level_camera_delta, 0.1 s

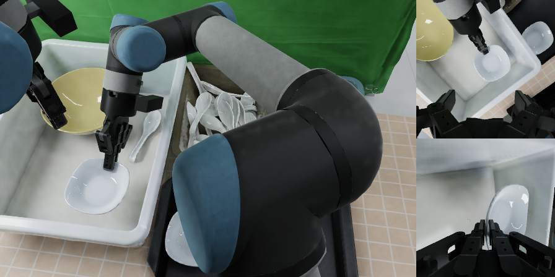R -210 679 415, -20 72 -66, -21 -69 -69, 7. L -254 440 370, 2 100 -1, 67 -1 -74, 85. Camera 792, 0 82 57, 100 0 0

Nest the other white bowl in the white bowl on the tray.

R565422480501541499493 L500500500
